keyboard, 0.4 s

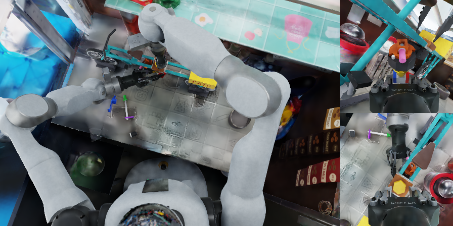R -39 968 372, 0 100 0, -30 0 96, 43. L -38 1086 375, 94 10 32, 33 -47 -82, 38. Camera 1182, 0 98 18, 100 0 0

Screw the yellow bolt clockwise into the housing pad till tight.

R> r1 q45 L> x14
